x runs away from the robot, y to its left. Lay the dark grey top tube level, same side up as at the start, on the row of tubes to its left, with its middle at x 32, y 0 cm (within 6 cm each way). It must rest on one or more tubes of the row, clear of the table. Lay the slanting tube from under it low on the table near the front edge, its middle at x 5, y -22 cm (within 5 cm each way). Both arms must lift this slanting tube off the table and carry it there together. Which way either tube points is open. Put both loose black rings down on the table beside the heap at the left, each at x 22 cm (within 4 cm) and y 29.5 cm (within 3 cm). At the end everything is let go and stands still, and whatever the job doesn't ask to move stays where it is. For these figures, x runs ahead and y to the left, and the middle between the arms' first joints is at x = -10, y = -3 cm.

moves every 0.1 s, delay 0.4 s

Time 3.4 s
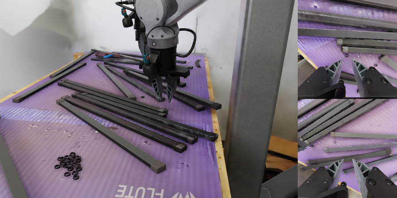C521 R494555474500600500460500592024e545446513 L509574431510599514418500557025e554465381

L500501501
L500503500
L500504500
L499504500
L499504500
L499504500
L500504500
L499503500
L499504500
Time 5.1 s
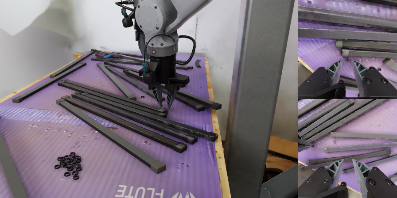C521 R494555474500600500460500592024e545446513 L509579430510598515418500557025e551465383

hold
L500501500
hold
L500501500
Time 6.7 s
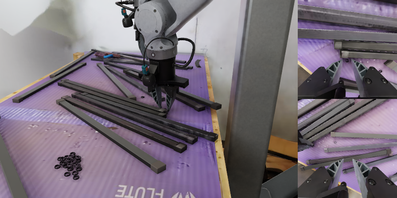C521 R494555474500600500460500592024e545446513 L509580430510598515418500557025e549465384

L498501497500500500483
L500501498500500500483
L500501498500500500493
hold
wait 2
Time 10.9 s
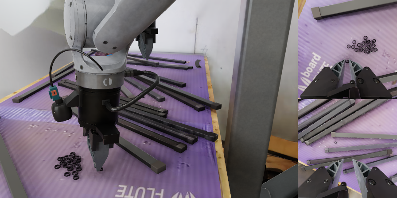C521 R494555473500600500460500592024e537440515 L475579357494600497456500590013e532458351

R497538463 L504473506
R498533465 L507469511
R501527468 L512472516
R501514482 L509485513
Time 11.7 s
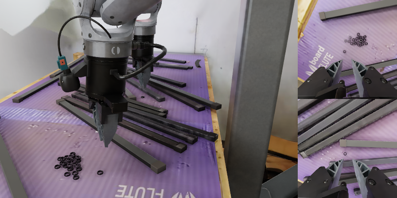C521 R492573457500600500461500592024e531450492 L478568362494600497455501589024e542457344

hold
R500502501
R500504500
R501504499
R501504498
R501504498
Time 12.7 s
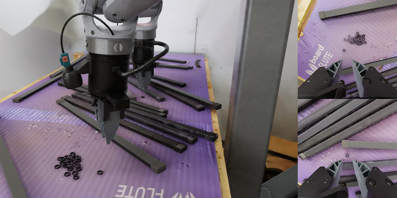C521 R492576456500600500461500592024e531451488 L479567362494600497455500590024e543457344

R499504499
R500504499
R500504498
R499504498
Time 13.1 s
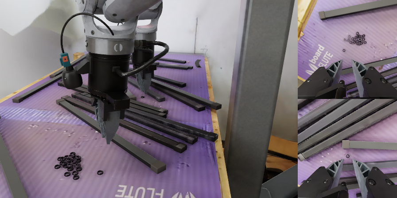C521 R492577456500600500461500592024e531452486 L479567362494600497455500590024e543457344

R499503498
R499503498
R499503499
R500502499
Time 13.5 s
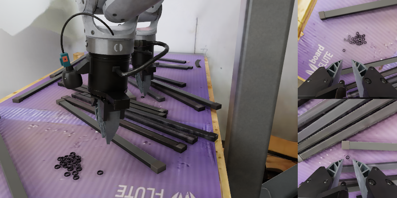C521 R492579455500600500461500592024e531452483 L479567362494600497455500590024e543457344

hold
R501501499
R500502499
hold
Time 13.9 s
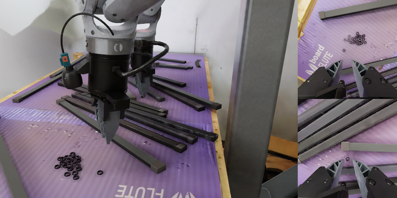C521 R491580455500600500461500592024e531453480 L479567362494600497455500590024e543457344

hold
R500501499
R500502500
hold
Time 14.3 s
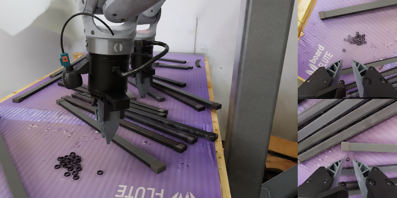C521 R491580455500600500461500592024e531453479 L479567362494600497455500590024e543457344

R500500500
hold
R500499500
hold
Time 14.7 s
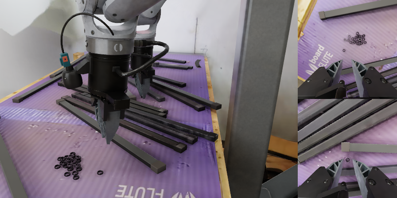C521 R491581455500600500461500592024e531453478 L479567362494600497455500590024e543457344

R500499502
R499500502
hold
hold
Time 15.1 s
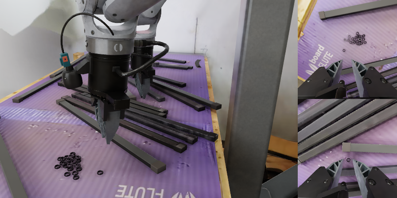C521 R491581455500600500460500592024e531453478 L479567362494600497455500590024e543457344

hold
hold
R500499500500500500483
R500499500500500500483
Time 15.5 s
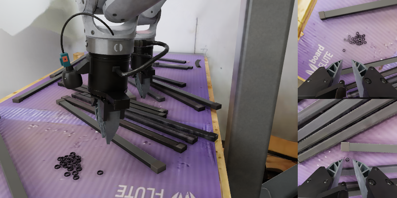C521 R491581455500600501460500592024e531453479 L479567362494600497455500590024e543457344

R500500501500501500493
R500500503
R500500502
hold
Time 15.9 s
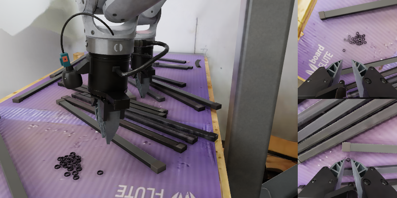C521 R491580455500600500460500592013e531453479 L479567362494600497455500590024e543457344

R500500501
hold
R500494501
R500489502
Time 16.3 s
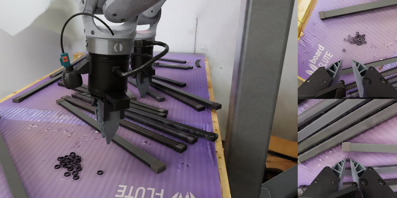C521 R491580455500600500460500592010e531453480 L479567362494600497455500590024e543457344

R498485502
R498484503
R499490502
R499497503
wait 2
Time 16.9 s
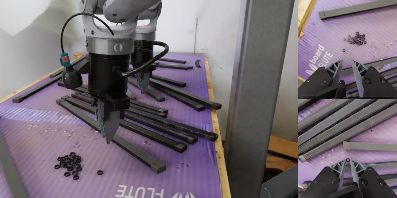C521 R492576454500600501461500592010e531452485 L479567362494600497455500590024e543457344

hold
R511498490
R524496480499500502500
R538497467497499503500
R545500465498499503500
R543506466498500502500
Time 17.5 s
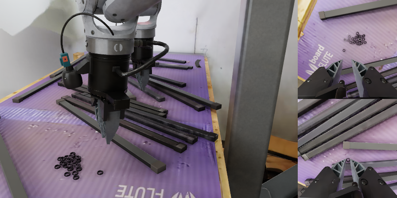C521 R492574455500600501461499592010e531451489 L479567362494600497455500590024e543457344

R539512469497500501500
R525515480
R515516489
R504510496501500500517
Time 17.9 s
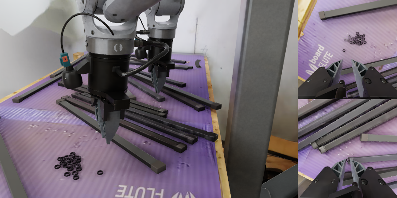C521 R505573443494600499461498592010e537454491 L479567362494600497455500590024e543457344

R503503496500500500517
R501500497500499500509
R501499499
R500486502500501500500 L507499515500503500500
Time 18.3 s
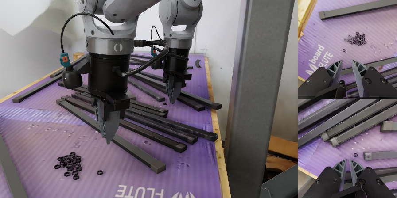C521 R513579437494600497461500592010e541458487 L479567362494600497455500590024e543457344

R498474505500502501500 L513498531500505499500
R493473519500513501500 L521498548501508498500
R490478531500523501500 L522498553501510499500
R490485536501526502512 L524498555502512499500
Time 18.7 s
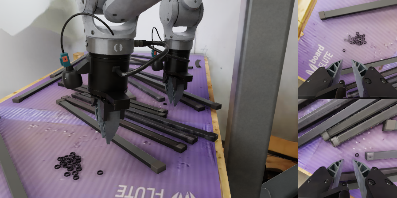C521 R513579436494600498461500592023e542458486 L479567362494600497455500590024e543457344

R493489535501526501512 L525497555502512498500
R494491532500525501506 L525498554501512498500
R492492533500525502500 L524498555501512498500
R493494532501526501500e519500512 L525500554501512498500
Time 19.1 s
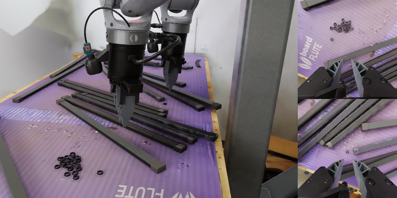C521 R510568444492600500483499598026e545455498 L486566380495600497467501594024e546460348

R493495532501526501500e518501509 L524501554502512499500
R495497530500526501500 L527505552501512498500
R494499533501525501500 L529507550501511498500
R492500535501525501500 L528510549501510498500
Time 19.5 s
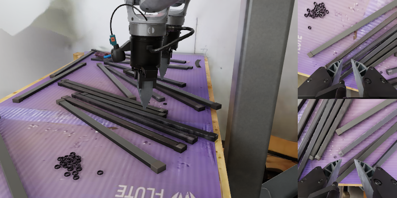C521 R507565455490599502516499599034e550454505 L495565398497600497481502598024e548462354

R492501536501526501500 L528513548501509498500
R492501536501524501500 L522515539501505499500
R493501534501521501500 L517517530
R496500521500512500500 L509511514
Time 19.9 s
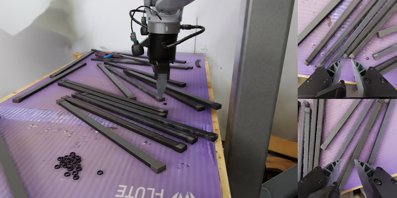C521 R503563469490599508555499583034e556454508 L507568421499600499500501600024e548465366

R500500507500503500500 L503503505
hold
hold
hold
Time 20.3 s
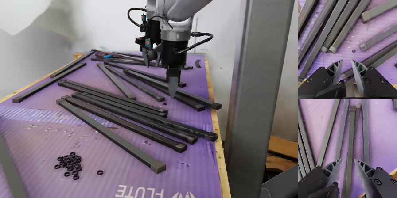C521 R499563483492599511579500562034e558453510 L515574435500600500505500600024e547465377

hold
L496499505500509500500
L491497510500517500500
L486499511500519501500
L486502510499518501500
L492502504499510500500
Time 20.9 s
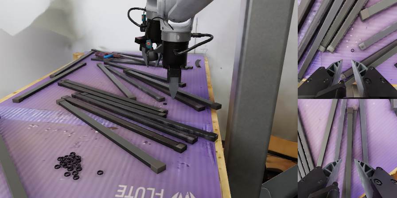C521 R499563483492599511580500561034e558453510 L515574435500600500508500600024e546465379

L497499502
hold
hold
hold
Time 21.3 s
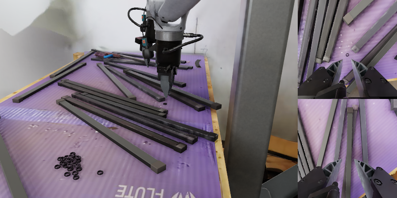C521 R499563483492599511579500561034e558453510 L511574439500600500532500595024e540464382

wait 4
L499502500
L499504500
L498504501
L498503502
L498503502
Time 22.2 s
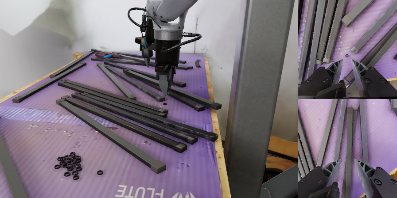C521 R499563483492599511579500561034e558453510 L511574439500600500533500594024e539464383

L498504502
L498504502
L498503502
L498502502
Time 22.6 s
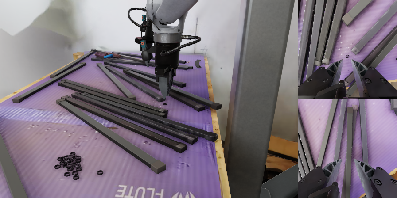C521 R499563483492599511579500561034e558453510 L511576439501600500533500594024e538463384

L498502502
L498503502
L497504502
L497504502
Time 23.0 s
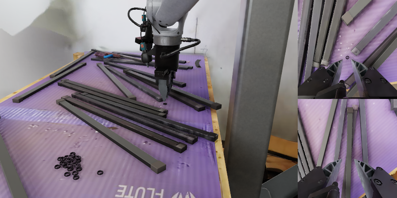C521 R499563483492599511579500561034e558453510 L510577439501600500533500594024e537463386

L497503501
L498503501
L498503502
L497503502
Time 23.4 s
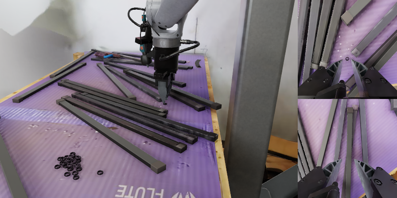C521 R499563483492599511579500561034e558453510 L510579440501600500533500594024e537463387

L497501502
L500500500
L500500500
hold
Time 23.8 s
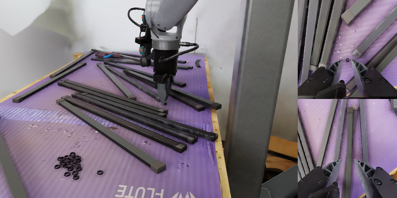C521 R499563483492599511579500561034e558453510 L509580440501600500533500594024e536462389

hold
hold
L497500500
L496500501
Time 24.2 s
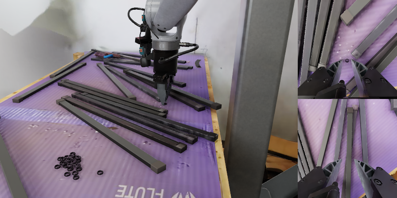C521 R499563483492599511579500561034e558453510 L509581440501600500533500594024e535462390

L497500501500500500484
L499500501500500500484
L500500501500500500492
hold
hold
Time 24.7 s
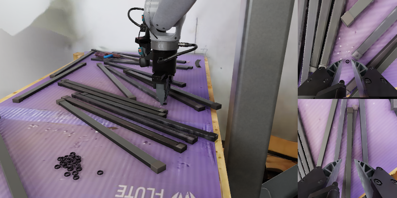C521 R499563483492599511579500561034e558453510 L508581440500600500533500594020e535462390

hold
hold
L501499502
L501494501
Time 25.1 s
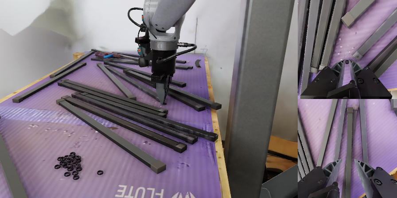C521 R499563483492599511579500561034e558453510 L508581440500600499533500594010e535462390

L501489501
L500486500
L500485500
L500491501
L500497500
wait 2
